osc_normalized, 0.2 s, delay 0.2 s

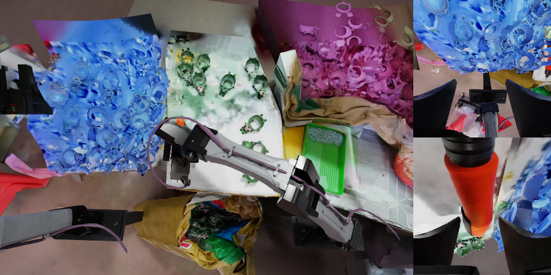R 297 120 62, 20 35 -92, -4 94 35, 68. L 276 448 311, 44 1 -90, 2 -100 0, 87. Camera 74 11 705, 34 1 -94, 3 -100 0

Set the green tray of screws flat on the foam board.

[-0.030, -0.056, 0.117, -0.005, 0.003, -0.004, -0.57, 0.000, 0.000, 0.000, 0.000, 0.000, 0.000, -1.00]
